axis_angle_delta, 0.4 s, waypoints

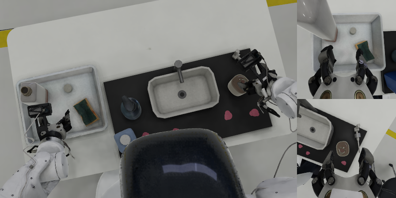R 360 -351 148, 47 24 -85, 46 -89 1, 82. L 343 309 88, 71 -1 -71, 2 -100 3, 66. Camera 160 20 1348, 15 -2 -99, -16 -99 0

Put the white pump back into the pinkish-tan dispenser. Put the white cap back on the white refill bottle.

right position: 3.6 0.0 0.4; rotation: -0.45 0.86 0.23 10.9; gripper: 8.0
left position: 5.6 -3.1 -1.4; rotation: 0.05 0.81 0.59 10.3; gripper: 6.0
